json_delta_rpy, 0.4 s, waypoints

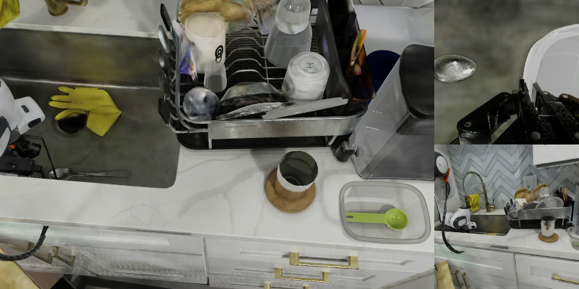R 312 406 48, -13 18 -97, -56 80 23, 11. Camera 313 -261 963, 35 29 -89, 64 -77 1

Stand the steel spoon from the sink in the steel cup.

{"arm": {"position": {"x": 2.0, "y": -2.0, "z": 10.7}, "rotation": {"roll": -0.1, "pitch": -0.4, "yaw": -0.2}, "grip": 0.36}}
